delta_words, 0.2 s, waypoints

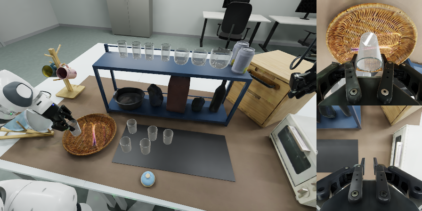R 483 296 387, 3 97 26, 99 0 -15, 22. L -428 581 470, 41 91 10, -23 0 97, 52. Camera 700, 1 68 73, 100 -2 0

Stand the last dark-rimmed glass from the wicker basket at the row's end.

R right 0 tipaway 0 open 1 L right 7 up 16 away 12 ccw 1 close 40
